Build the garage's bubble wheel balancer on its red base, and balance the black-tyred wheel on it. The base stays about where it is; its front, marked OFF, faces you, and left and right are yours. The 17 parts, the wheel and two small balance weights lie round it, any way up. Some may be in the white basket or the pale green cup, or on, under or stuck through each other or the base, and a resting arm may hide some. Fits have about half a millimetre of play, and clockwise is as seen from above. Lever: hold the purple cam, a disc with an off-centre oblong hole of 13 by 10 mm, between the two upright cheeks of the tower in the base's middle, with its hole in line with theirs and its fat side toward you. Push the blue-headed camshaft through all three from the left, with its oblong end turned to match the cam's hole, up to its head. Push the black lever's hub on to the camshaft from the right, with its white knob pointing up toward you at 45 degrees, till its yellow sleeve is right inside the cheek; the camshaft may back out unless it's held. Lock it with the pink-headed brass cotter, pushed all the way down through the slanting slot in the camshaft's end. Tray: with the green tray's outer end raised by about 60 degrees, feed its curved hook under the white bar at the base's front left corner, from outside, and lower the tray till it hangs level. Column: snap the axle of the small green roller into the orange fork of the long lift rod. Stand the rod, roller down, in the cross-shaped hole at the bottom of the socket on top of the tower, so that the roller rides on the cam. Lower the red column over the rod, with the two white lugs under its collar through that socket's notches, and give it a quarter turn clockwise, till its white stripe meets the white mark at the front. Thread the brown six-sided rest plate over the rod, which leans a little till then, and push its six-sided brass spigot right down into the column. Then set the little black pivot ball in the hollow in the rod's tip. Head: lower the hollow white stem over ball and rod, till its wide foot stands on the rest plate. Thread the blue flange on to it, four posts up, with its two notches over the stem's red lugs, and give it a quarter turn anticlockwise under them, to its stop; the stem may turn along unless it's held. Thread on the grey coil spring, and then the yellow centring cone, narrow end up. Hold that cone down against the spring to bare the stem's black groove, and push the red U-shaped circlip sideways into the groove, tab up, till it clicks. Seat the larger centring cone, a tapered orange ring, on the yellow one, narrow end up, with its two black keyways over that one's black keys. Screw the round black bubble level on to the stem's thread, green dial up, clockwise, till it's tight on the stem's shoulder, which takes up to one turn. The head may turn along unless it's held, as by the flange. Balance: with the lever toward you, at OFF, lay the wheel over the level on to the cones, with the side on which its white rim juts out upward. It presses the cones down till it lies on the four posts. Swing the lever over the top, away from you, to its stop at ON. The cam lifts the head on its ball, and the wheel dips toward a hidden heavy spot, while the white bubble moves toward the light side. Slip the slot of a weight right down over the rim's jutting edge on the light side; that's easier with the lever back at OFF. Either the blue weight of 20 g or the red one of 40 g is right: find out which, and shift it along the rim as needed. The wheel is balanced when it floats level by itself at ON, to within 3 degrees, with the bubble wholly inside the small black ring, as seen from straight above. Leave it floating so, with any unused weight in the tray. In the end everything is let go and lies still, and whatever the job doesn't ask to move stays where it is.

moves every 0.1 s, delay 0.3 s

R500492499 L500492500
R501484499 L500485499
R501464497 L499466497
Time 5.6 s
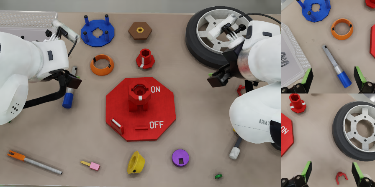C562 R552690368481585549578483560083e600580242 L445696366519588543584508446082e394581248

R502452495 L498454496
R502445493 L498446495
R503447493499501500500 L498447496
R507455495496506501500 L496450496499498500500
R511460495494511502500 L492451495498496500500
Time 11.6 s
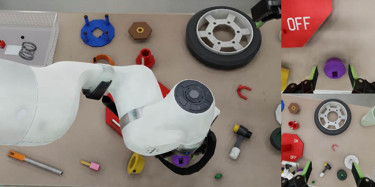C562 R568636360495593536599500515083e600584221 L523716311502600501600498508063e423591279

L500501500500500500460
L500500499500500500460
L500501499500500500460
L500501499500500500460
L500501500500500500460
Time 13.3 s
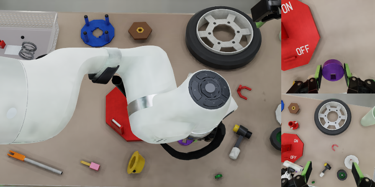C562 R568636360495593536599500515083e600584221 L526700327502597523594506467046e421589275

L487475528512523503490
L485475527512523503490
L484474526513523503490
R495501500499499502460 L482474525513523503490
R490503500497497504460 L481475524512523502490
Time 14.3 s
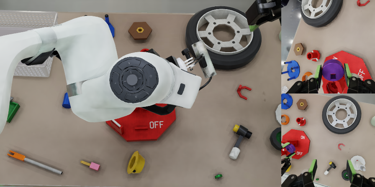C562 R554640360477594523594516529051e601582230 L511673354528580554534544417046e406582256

R445516502488481517492 L471482505511522502490
R445516502488482517500 L478488500507516502490
R444516501488482517500 L485492499505509501490
R446515501488482516500 L496496499502504501490
R449514502488483516500 L498498500
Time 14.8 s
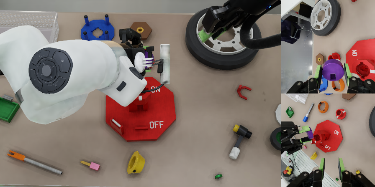C562 R524650359447584490570550550029e598581253 L497665358544571555502560420046e398581249

R464509503492488511500
R477505502495493507500 L500498500
R491499499499497503500 L499498501
R497499500 L499498501
R500501502
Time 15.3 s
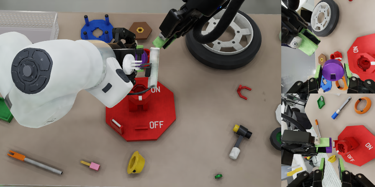C562 R505656359437569465547570554029e590584272 L497665357545571555500561421046e395581248

hold
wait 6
R497503499
R494505497
R489510495500499500500
R487512493500498501500
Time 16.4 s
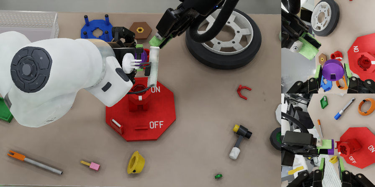C562 R504656359436569465546570555029e588585274 L496664358545571555500561421046e395581248

R488513494
R490511495
R494505496
R496503497
hold
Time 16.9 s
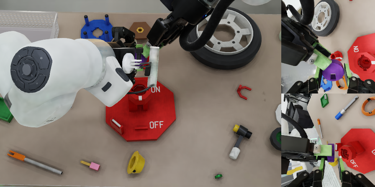C562 R499662357437568464544571555029e587585275 L496664358545571555500561421046e395581248

hold
R499500499500500500470
R499500499500500500470
R499500500500500500473
R500500500500500500481
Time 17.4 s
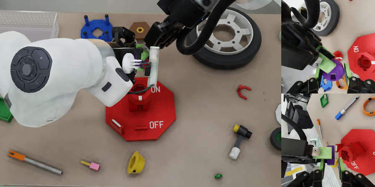C562 R498663356437568464544571556023e587585275 L496664358545571555500561421046e395581248

R501500500500500500483
R501500500500500500484
R501500500500500500483
hold
L500500500500500500514
L500500500500500500511
L500500500500500500511
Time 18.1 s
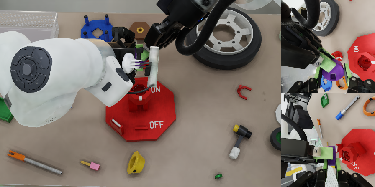C562 R498663356437568464544571556016e587585275 L496664358545571555500561421046e395581248

L500501500500500500506
R498499499
hold
hold
hold
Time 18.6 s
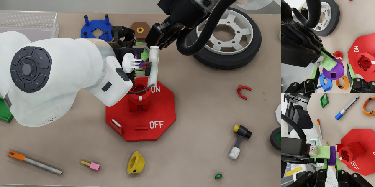C562 R498663356437568464544571556016e587585275 L496664358545571555500561421057e395581247

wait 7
L498496497
L495492494
L488486486500502501486
L482483481500503502486
L476496484502507508488
L474510490504512514500
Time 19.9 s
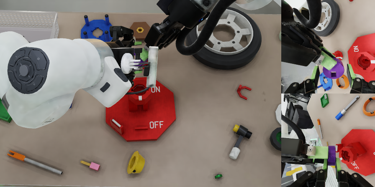C562 R498663356437568464544571556016e587585275 L494660355545571555498562421050e391581244

L473523495504515516500
L472526496504517517500
R494500500502503498490 L471528495505518518500
R488500500504506497490 L472527496505518518500
R477500489510512494490 L472526496505517518500
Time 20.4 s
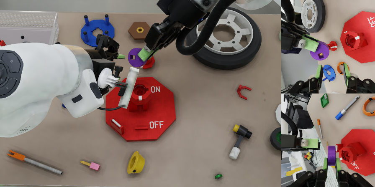C562 R498663356437569464545570555016e587584272 L479669350538578550462562432043e382582240

R472502479515517492490 L472526497505517519500
R477507464518520490490 L471527497506517519500
R486513456517520490490 L471527497506517518500
R499523458517520490490 L471527497506517518500
R502528461518521490490 L472527498505517518500
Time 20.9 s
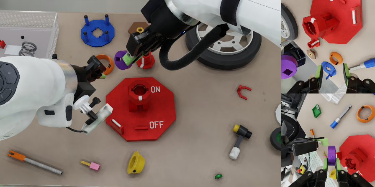C562 R486663349440580492564554555016e590582260 L466682349526584548426549454043e380583240

R508535470517520489490 L472527499506517518500
R508523485511512493490 L484516499503509510500
R510521492510512494490 L484516499503509510500
R507514496508509496490 L490508500503508508500
R509527489511511494490 L483516499503509510500
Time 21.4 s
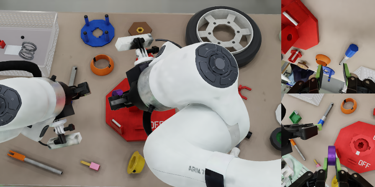C562 R486677330458585532587527541016e594580239 L452695348515585550406527481043e383582240

R508521495508510496490 L490509499502507507500
R511525499511512494490 L484516499503508510500
R507520498509509495490 L491509501503507507500
R512529500512512493490 L491509500502504505500e503499507
R508521502508509496490 L498501501501503502500e495500504
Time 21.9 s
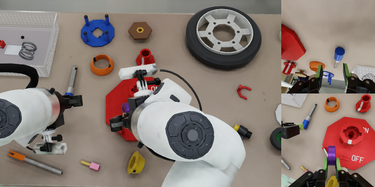C562 R491688327475582552596513525016e583585227 L445703347507585553400509500043e387581241

R512531505511512493490 L494504501502503504500
R509530510509510495490 L496503501501502503500
R509533517509509494490 L498502501
R502518516504504498490 L501498501
R500509512
